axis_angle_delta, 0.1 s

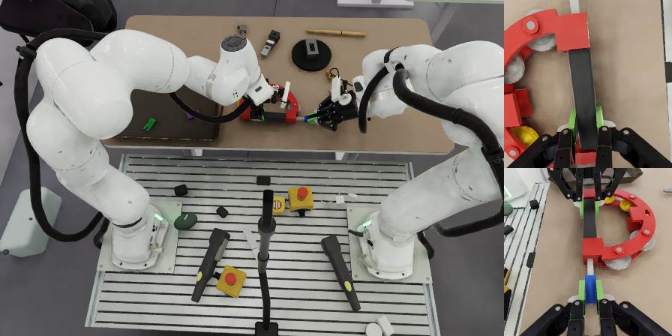R 340 -159 32, 5 82 -58, 100 -5 0, 16. L 352 14 27, -1 -22 -98, -100 7 0, 26. Camera -313 9 1073, 41 2 -91, 4 -100 -1

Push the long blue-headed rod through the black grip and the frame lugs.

right position: 0.2 1.4 -0.1; rotation: 0.44 -0.29 -0.85 0.2; gripper: 0.0
left position: 0.0 0.0 0.0; gripper: 0.0
